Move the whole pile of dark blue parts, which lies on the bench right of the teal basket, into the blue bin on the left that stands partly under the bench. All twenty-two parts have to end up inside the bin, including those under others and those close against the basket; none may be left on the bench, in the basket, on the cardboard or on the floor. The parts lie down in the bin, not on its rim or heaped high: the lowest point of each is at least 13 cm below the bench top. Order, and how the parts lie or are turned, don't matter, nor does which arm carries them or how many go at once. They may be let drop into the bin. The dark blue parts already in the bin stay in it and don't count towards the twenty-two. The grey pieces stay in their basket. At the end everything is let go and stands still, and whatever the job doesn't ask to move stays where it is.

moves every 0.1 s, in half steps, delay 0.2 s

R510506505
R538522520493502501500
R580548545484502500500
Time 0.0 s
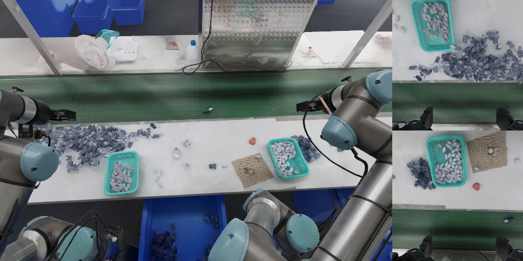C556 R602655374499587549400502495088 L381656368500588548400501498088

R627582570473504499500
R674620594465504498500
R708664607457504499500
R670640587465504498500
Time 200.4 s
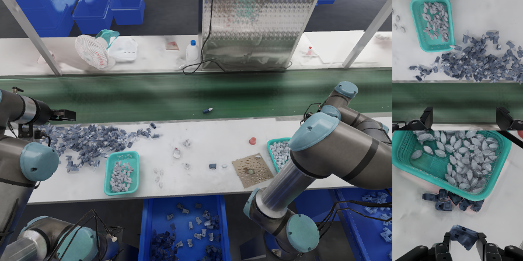C556 R648732398499600500448500585040 L381656368500588548400501498087

R505490503
hold
hold
R496504498
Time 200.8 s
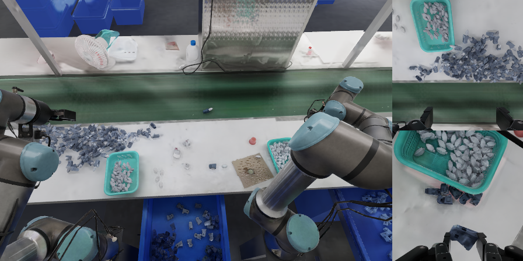C556 R650729399500600500448500585040 L381656368500588548400501498087

R496506498
R495506497
R496506498
R496504498
hold
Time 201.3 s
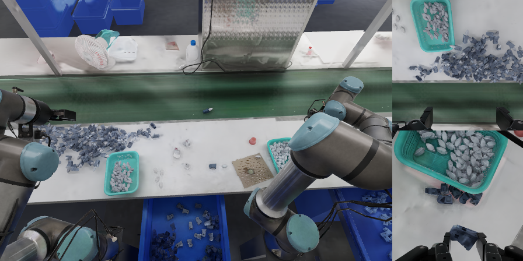C556 R649729399500600500448500585040 L381656368500588548400501498087

hold
hold
hold
hold
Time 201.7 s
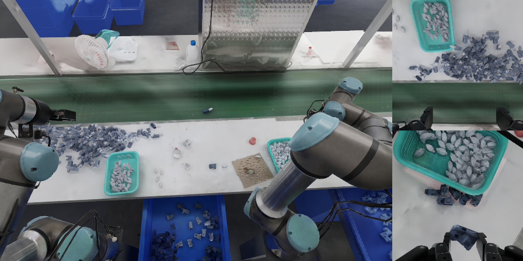C556 R649730399500600500448500585040 L381656368500588548400501498087

R494498502500496500490
R469502510500488500490
R429506518500476500490
R379512527500460500490
R324518530500442500490
R273524529500426500490
R227528518500410500490
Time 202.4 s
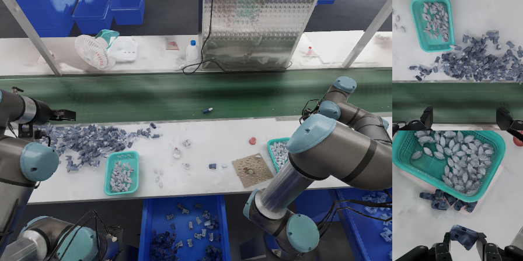C556 R639731401500600500438500579040 L381656368500588548400501498087

R279524508500428500490
R251526490500418500490
R228530465500408500490
R279524467500424500490
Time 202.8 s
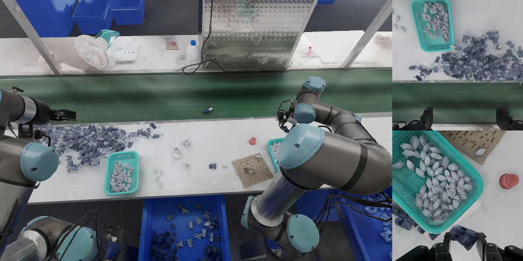C556 R610733404500600500416500554040 L381656368500588548400501498087

R245530440500410500490
R224534408502398499490
R277528419502418499490
R254532385502404499490
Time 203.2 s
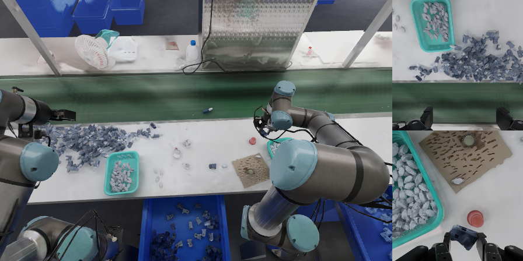C556 R580737399500600500402500521040 L381656368500588548400501498087

R247534352500394500490
R299528374500414500490
R288532339500402500490
R292534309500396500490
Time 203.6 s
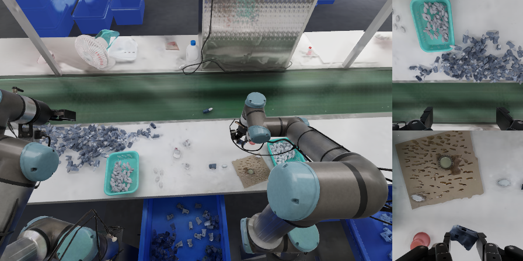C556 R550740385500600500402500481040 L381656368500588548400501498087

R338528341500416500490
R340532313500406500490
R352534293500402500490
R388526330500422500490
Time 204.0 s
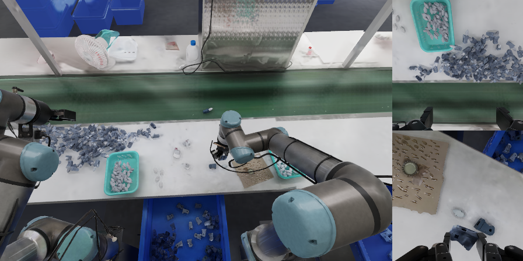C556 R527744365500600500416500445040 L381656368500588548400501498087

R395528311500416500490
R410528304500414500490
R421530295500410500490
R435530296500412500490
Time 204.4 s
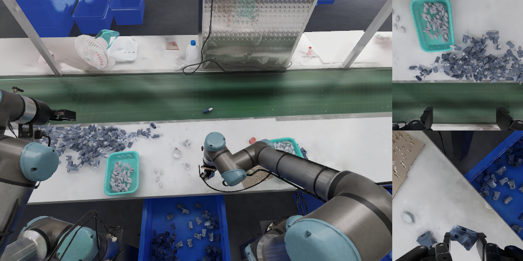C556 R512747343500600500441500419040 L381656368500588548400501498087

R453526314500422500490
R469522346500436500490
R481516388500452500490
R491510427500470500490
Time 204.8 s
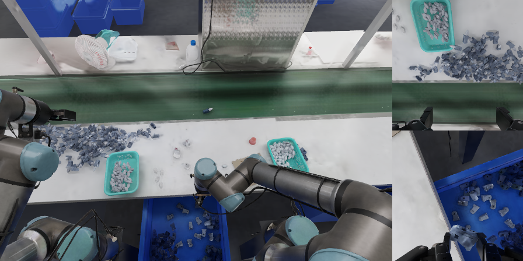C556 R505751320500600500472500404040 L381656368500588548400501498087

R496506459500482500490
R498504479500490500490
R499502490
R499502496
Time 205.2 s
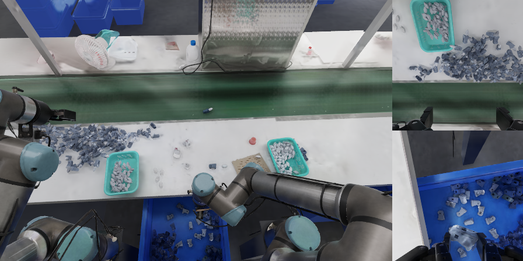C556 R503752311500600500485500401040 L381656368500588548400501498087

hold
hold
hold
hold
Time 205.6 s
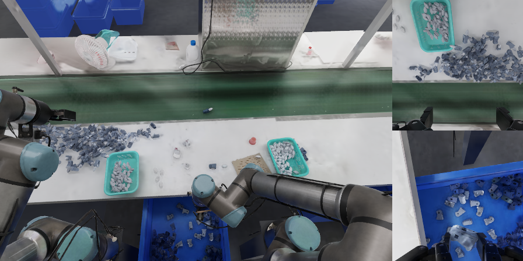C556 R503752310500600500486500401040 L381656368500588548400501498087

R501496502500500500516
R501490502500502500516
R501490502500502500516
R501490502500502500516
R500492503500502500512
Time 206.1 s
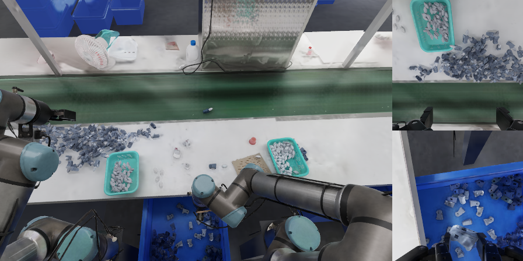C556 R504752310500600500486500401044 L381656368500588548400501498087

R500496503
R498496501
hold
hold
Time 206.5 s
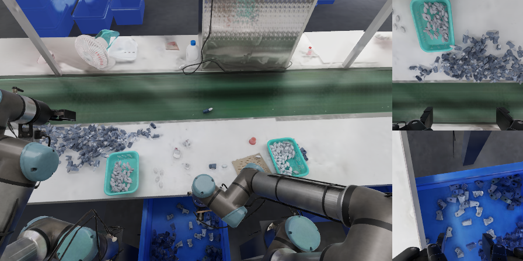C556 R504751310500600500486500401056 L381656368500588548400501498087

hold
R501498504
R502498514500498500500
R507498530
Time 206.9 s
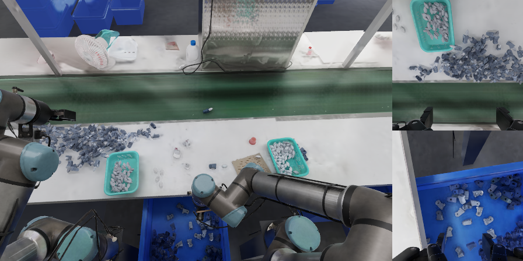C556 R503751310500600500485500401056 L381656368500588548400501498087

R513496549500494500500
R520496570500492500500
R528494592500488500500
R537492610500486500500
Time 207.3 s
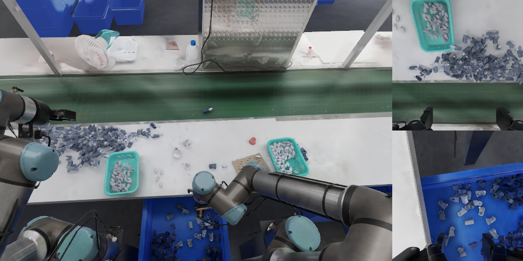C556 R504750315500600500486500401056 L381656368500588548400501498087

R549490629500484500500
R564488645500484500500
R580486657499482498500
R598486666499482498500
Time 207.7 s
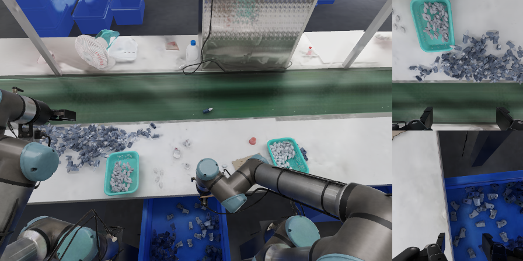C556 R509749328500600500492500400056 L381656368500588548400501498087

R616484672499480498500
R635484676500478500500
R655482675500476500500
R676482671500476500500
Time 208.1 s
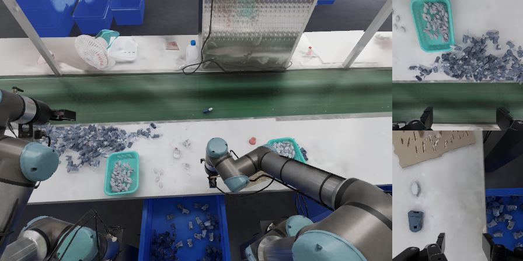C556 R520747348500600500500500400056 L381656368500588548400501498087

R693480661500476500500
R710480650500476500500
R725480637500476500500
R677486599499480498500
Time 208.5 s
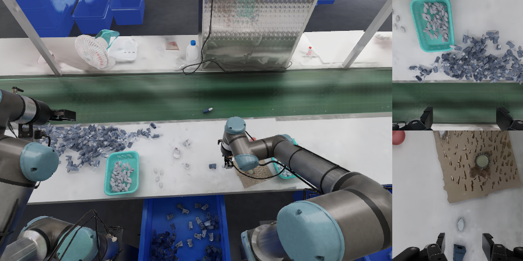C556 R541744369500600500509500400056 L381656368500588548400501498087

R686486587499480498500
R695486573499480498500
R719484567500480500500
R736482557500478500500
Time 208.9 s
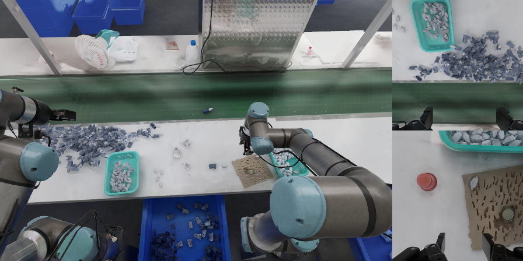C556 R564742382500600500518500402056 L381656368500588548400501498087

R746482541500478500500
R746482525498478501500
R739484508498478501500
R728484494498480501500
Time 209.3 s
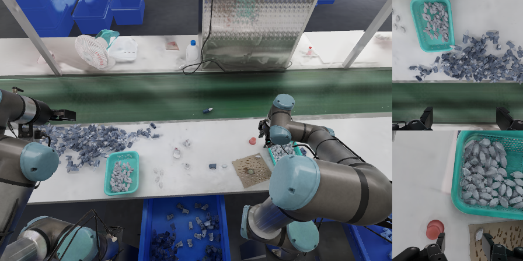C556 R592739389500600500527500404056 L381656368500588548400501498087

R713486483500482500500
R695488474500482500500
R674488468500484500500
R652490466500486500500
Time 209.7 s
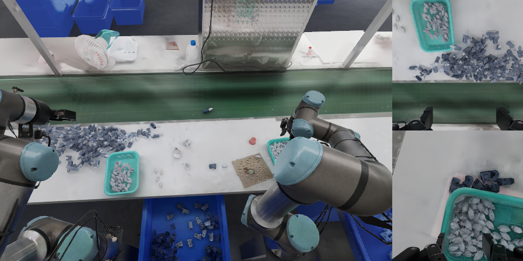C556 R619737389500600500534500406056 L381656368500588548400501498087

R626492467500488500500
R600496470500490500500
R572498476498494501500
R544500484
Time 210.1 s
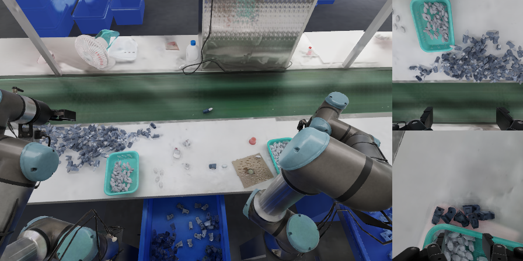C556 R637735385500600500539500408056 L381656368500588548400501498087

R525502489
R512502495
R506504498
R502504499
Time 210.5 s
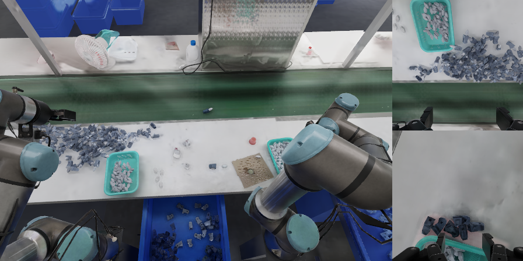C556 R642735383500600500541500409056 L381656368500588548400501498087

R502504499
hold
hold
hold
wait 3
